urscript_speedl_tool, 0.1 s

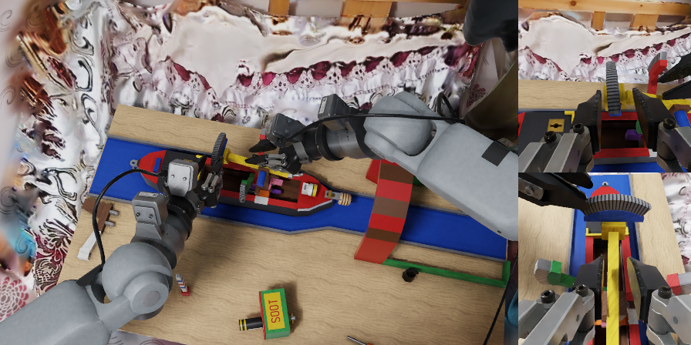R -13 992 468, -71 69 17, 24 1 97, 22. L -82 976 452, 29 49 82, 95 -20 -22, 27. Camera 1290, 0 92 40, 100 0 0

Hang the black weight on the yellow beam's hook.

speedl(in_tool([0.024, -0.019, -0.074, -0.23, -0.02, 0.24]), a=5) # right
rq_move(197) # right
speedl(in_tool([-0.001, 0.002, -0.065, -0.05, -0.02, 0.04]), a=5) # left
rq_move(187) # left
